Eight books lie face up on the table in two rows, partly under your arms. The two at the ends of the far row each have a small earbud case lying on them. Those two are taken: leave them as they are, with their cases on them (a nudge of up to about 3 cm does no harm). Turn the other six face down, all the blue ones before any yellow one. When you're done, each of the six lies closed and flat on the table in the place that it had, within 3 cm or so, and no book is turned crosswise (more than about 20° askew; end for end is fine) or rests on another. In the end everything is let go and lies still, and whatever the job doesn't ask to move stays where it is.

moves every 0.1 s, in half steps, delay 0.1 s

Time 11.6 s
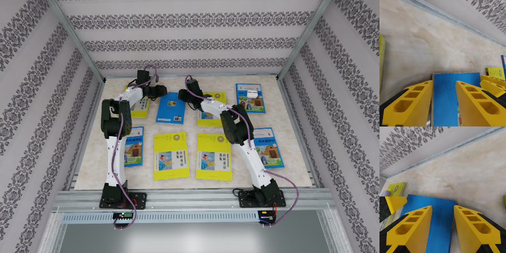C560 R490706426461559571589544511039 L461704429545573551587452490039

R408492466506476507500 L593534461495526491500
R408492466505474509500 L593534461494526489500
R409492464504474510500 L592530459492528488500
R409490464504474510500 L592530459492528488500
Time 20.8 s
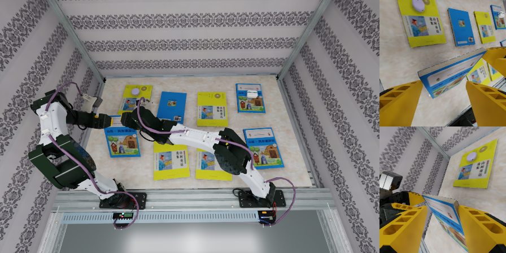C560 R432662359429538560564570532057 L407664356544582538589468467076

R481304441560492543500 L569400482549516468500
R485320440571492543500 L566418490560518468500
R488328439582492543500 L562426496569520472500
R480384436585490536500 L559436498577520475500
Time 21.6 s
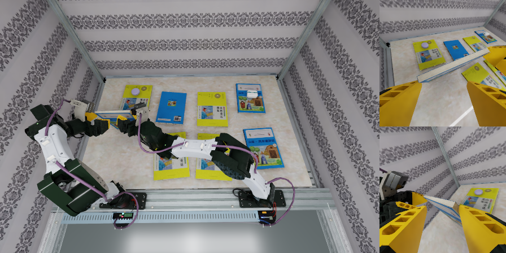C560 R432652355429497571563543565058 L408656354544555571588489454078

R473506416530482512500 L574484443530522469500
R479478395499484514500 L574478415505522472500
R489454377476484516500 L575482388482518474500
R491470354463484518500 L577496365469518470500
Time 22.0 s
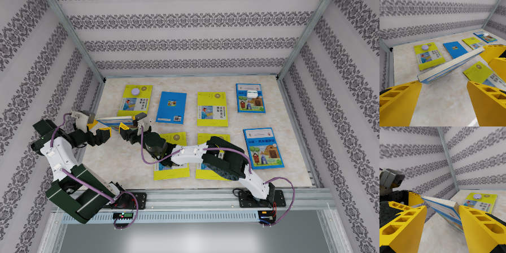C560 R433657350430489571564535568058 L408661347544550575588493453078

R491482344455482516500 L580510358459518469500
R490506341449484521500 L583546350459516479500
R491526344444486521500 L590578344458512487500
R485572369438484514500 L583584372442508466500
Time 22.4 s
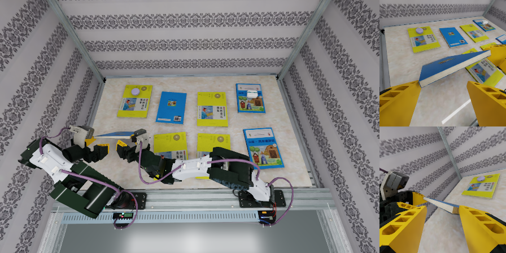C560 R433665327430505571563552558058 L408670326540564566589489456078

R476604392434482508500 L574572405430504444500
R470590430432480514500 L570562437426502436493
R467590453430480513500 L574564448427498441493
R464580471434484510490 L573564458430500453483
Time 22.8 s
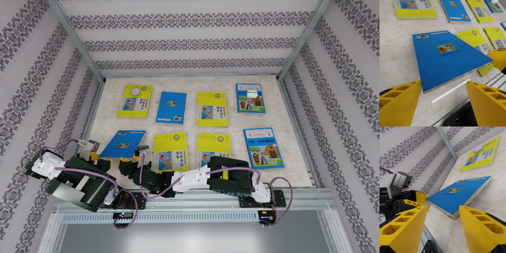C560 R433678317429522567562564544058 L408684318545575549588473460074

R459564479434486508490 L570560463431498457486
R457556485442492501486 L573552469436494455478
R455546493447498492491 L575544467442492456484
R454528492460498493493 L583528464451492455488
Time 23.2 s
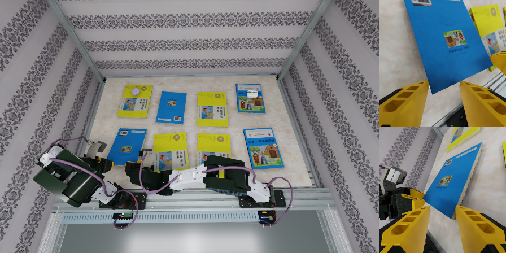C560 R434696316435548560570567523041 L405699318543586527589466468045

R450514491469496496500 L592518459456494453495
R452506492478496502500 L595508456463494453495
R451502493481496505500 L597504457465494452500
R448492495485496511500 L599494456468496451500
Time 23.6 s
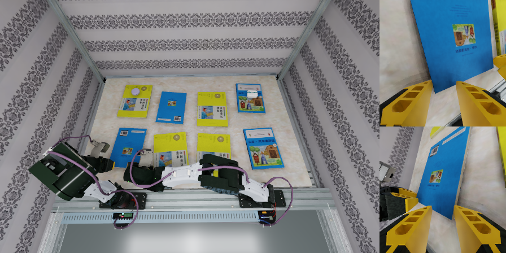C560 R434703316445562555580558515039 L405706318541589520590464474040

R444482495486496518500 L601486456471496450500
R444474495489496522500 L599480456472498450500
R446474496492496525500 L599480456474498451500
R446474496492494527500 L599480456475498449500
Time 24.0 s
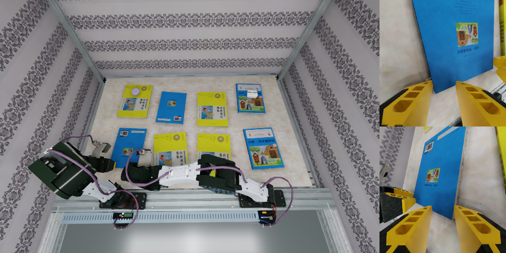C560 R434704316448566555583555513039 L405707318541589518590464475039

R444472495493494528500 L599478456475498449500
R446474496493494528500 L599478456475498449500
R446472496493494528500 L600478454477498450500
R444472495493494528500 L600478454477498450500
R446472496493494528500 L600478454477498450500
R462454502495498528500 L578478462480500458500
R478436511498500527500 L553480469485502466500
R497446518500504522500 L536478474486502471500
R516456526501506513500 L520478478487500478500
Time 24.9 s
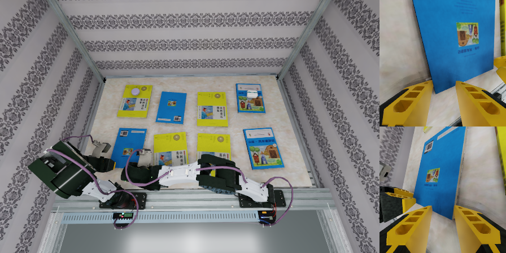C560 R434704317447566554582556513038 L405707318542589518590463475039

R516438530504504506500 L522456487487498478500
R516418536504500500500 L523434496488494480500
R513396544 L523412513491492479500
R512384550 L526398526493490480500
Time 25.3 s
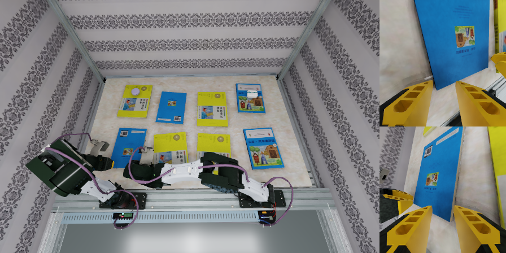C560 R437701320448566554582556512038 L403703320544589516589461476039

R527392552503494503500 L547404534495486481500
R545408550502492505500 L568412535497482480500
R587424545501486503500 L609434535496476477500
R618440538500480500500 L635446540499468476500
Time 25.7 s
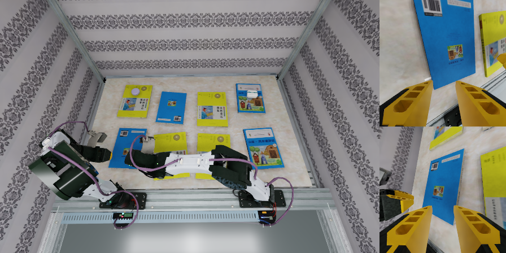C560 R443690327446566553581557513038 L407693327542589519590462478039

R655448533499474497500 L672452549501464477500
R671446531498470499500 L689456556504458478500
R693456523496468494500 L697454567513456479500
R705472515491466490500 L698452576518454481500
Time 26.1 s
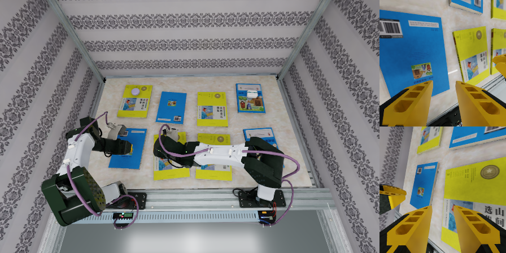C560 R474687333446572544584552517038 L437687333544586525589460480039

R702484507490464487500 L699452585519456480500
R698498499488462487500 L702448593521458478500
R687506495488460487500 L692458591520456478500
R679512487487458489500 L687460593518458477500
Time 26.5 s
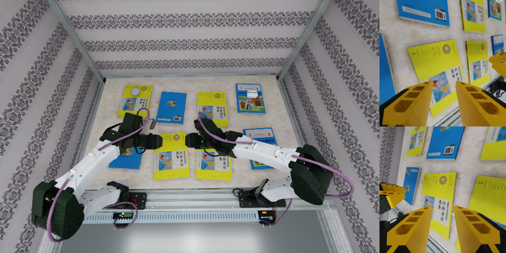C560 R504684339446575538584550521038 L468685338547583530588458481039

R677500493490456492500 L693458594522460477500
R678488497493454495500 L701458590522464477500
R682496497489456496500 L706466584521466480500
R678498497486458499500 L705472579518466481500
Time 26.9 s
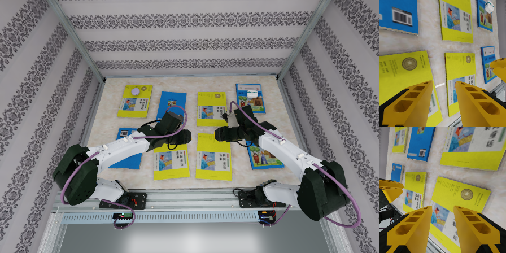C560 R538685345448580530585546524038 L500686346547580537588455487039

R672502501485460500500 L694486570515468489500
R667506497482464502500 L680500561510470496500
R657502494483468500500 L665506555510472497500
R651500493484470498500 L651512547509474499500
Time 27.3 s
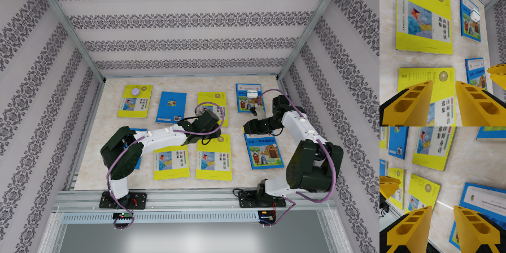C560 R575687354451585520586544527038 L537687356546576547587451493039

R630504493484476498500 L627518538507478503500
R617508493484480498500 L612522532505480504500
R592516491484484498500 L585528523505484504500
R574520493486488499500 L568534518504486506500
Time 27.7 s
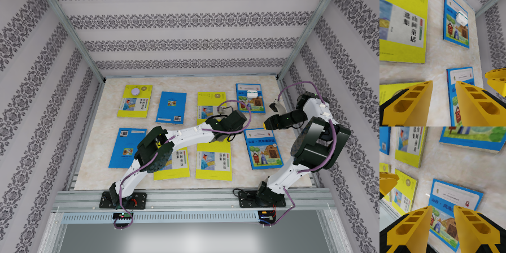C560 R598690359453587516586541531038 L561689361546571553585448496039

R563538499491492496500 L551548514502488505500
R560552507496494494500 L547556512504488501500
R543566495494496498500 L541556512505490498500
R529574488493496502500 L541550512507492494500
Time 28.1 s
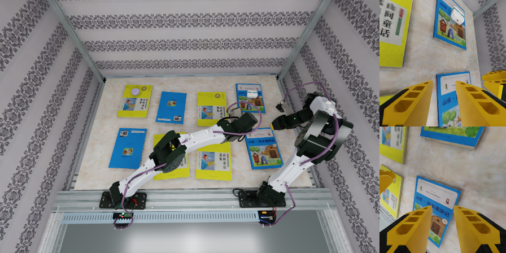C560 R607696361455588514587539532038 L569695363545570555585447498039

R513562484492498503500 L528554507506494496500
R498554478491498507500 L514558501503496499500
R492542477490498509500 L508548501
R489536478490498509500 L506546500
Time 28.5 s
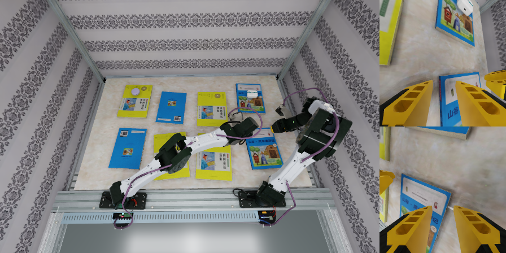C560 R610705361456589514587538532038 L572703364544570556585447499039

R488530476490498509500 L501554498501496503500
R487528473489498511500 L496560494500496506500
R488528471487498510500 L482584486494498515500
R489532468484498509500 L470608477489498523500
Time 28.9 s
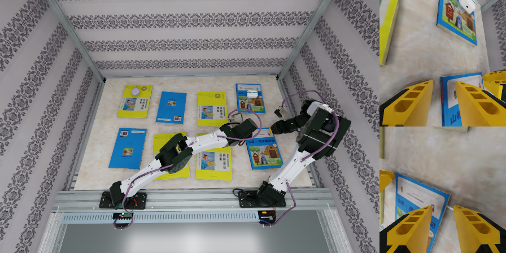C560 R610707361456589513586538533038 L572705364544570556585447499039

R490532466482500508500 L460626471484500530500
R489530461483500506500 L449644465482500536500
R489530461483500506500 L449644465482500536500
R489530461483500506500 L451642466482500536500
R489530461483500506500 L451642466482500536500
R489530463483500506500 L451642466482500536500
R489530461483500506500 L451642466482500534500
R489530461483500506500 L451642466482500534500
R489530463483500506500 L451642466482500536500
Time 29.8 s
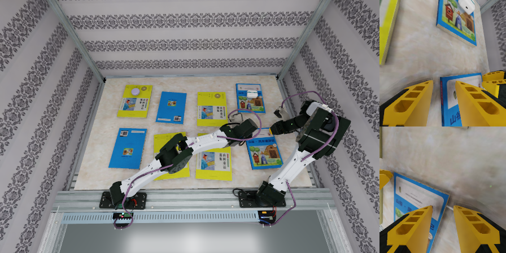C560 R610708361455589513586539533038 L572705364544570557585447499038

R489530463483500506500 L451642466480500535500
R489530461483500506500 L451642466480502535500
R481518467485502511500 L476606469485508522500
R472506472488506515500 L500572472489514511500
R470502473490506515500 L498580467485512516500
R468500472490504513500 L492584465486510520500
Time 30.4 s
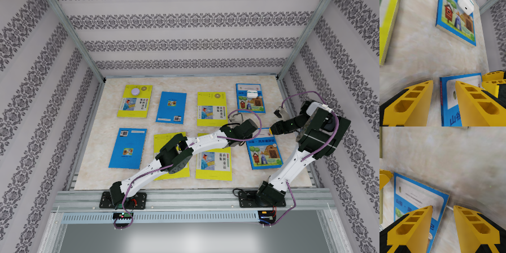C560 R610708361455588513586539532038 L572705364544569557585447498038

R467498474490502513500 L495584464486508520500
R465496473490502513500 L498584462486508520500
R465494473489502513500 L498584462486506518500
R467492474491502512500 L495584464486506518500
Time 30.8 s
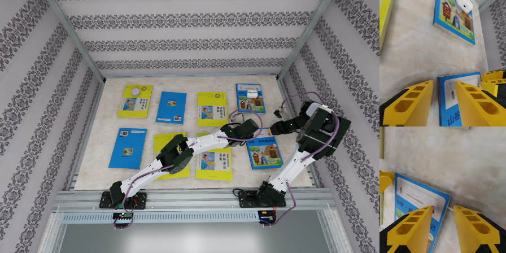C560 R609708361455588515586539532038 L574705363545569556585447497038

R465494473489502511500 L495586464486504518500
R465494475489502513500 L497586464486504518500
R465494475489500513500 L497584464486502518500
R463494474489500513500 L494586465486502518500
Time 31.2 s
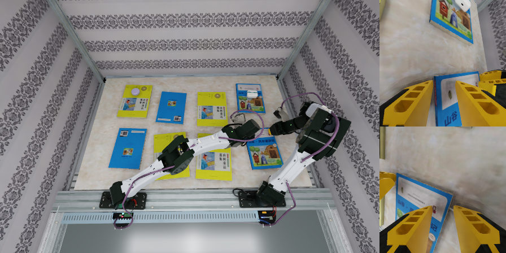C560 R608708360454588515586539532038 L576705363546568556584446497038

R455494473488500515500 L497582464487504516500
R449492471486498518500 L500578463486504514500
R443490469487498521500 L513568458488508508500
R437486469486498525500 L524556456488510502500
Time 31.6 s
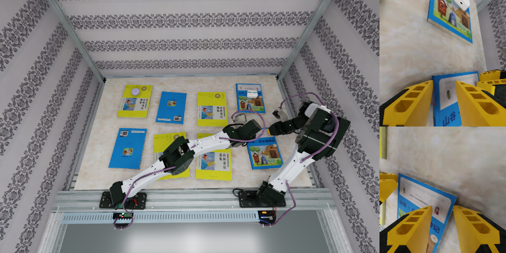C560 R607708360454587514586540532038 L576705363546569556584446497038

R427480467484498528500 L543528457492510493500
R416474462484498535500 L563500454497514481500
R410454456483498538500 L573428456504518463500
R403436446480496544500 L583356458513522445500
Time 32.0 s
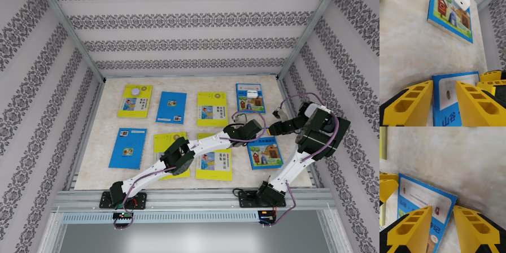C560 R607708360454588515586540532038 L577705363545569557585447497038

R406406450487496544508 L583324453518526434500
R408378455493496545508 L585294450522532427500
R411362458500496543510 L581270453524532423505
R417356465505498543506 L577254457527532420505
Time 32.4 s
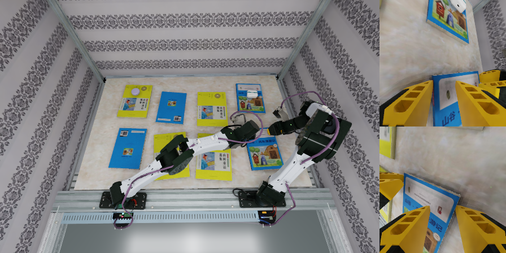C560 R605701358453587515585541533049 L576701361552564557580440494041

R422374469505498541505 L572266460525530426500
R426392471502498539500 L565286461522528433500
R426418471497498540500 L566314464519526441500
R423434467492498542500 L563338465516524448500
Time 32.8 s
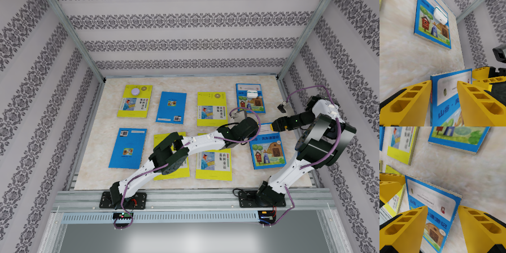C560 R605691359453586522585537536054 L577689361560554558573432488043

R422442465490498541500 L563352465515524452500
R419442466490498541500 L561356466515522452500
R419442466490498541500 L561356466515522452500
R419442466490498541500 L561356466515522452500
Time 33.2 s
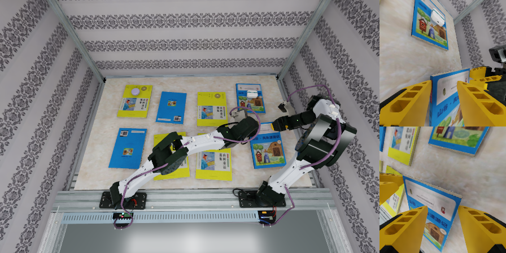C560 R605691359453586522585537536054 L577689361561554558572432488043

R419442466490498541500 L561356466514522454500
R419442466490498541500 L561356466514522454500
R414426457493498545500 L559336459521522452500
R410410451496498548500 L558316452525522452500
R405378441504500549510 L552288445534522453507
R402354433511502549510 L548266439542522454507
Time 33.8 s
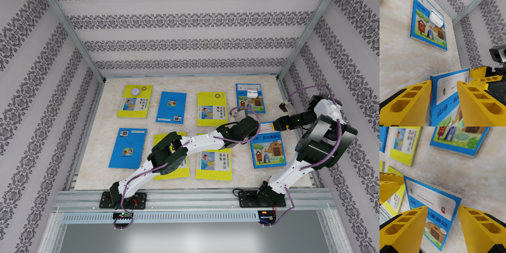C560 R605687358452584525585537537059 L577685360562552559571431485047

R404332432523502546513 L542248433548522455508
R409324436531502542508 L536246430552522456500
R414334445538500539509 L531256428556522456505
R420346453542498536505 L527268431559522459500
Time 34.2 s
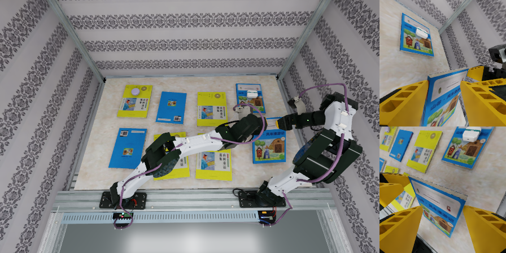C560 R603667353453578541586530541074 L578665356567538564568433470056

R428378469549496534500 L525290432564522459500
R438404484555494530500 L521304435567522460500
R439422491562492529500 L519332435574520460500
R445434498568490525500 L518348434581518463500
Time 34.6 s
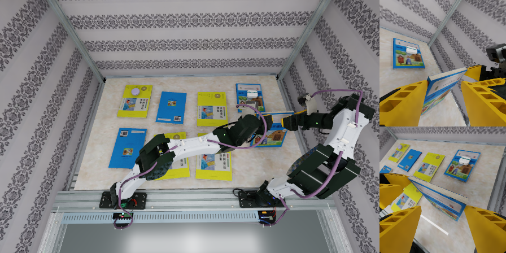C560 R602656351454567559587520545077 L577653354570520569565442451058

R448440501574486521500 L525398430585520469500
R454442503581484517500 L531444426587522476500
R454456497580484516500 L534466419586524478500
R455466489578484516500 L537492413585528482500
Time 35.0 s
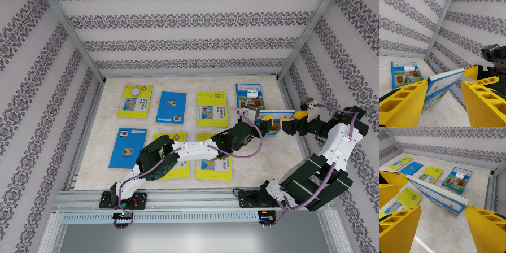C560 R602656352455550574587508548077 L577651353571498571564458435058

R443480471549484522500 L537510412556526490500
R433488456525484529500 L538514410531526493500
R432496428486484531500 L528492397497524492500
R431506397454486534500 L520474385473520492500
